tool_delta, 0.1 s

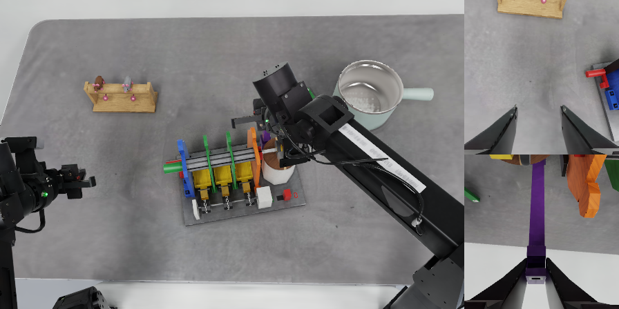R 59 649 400, -11 77 62, -98 -1 -17, 14. L -325 652 259, 10 80 59, 99 -12 0, 33. Camera 866, -3 91 41, 100 3 0

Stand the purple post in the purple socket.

R502499504501501501486 L500500500500500500501
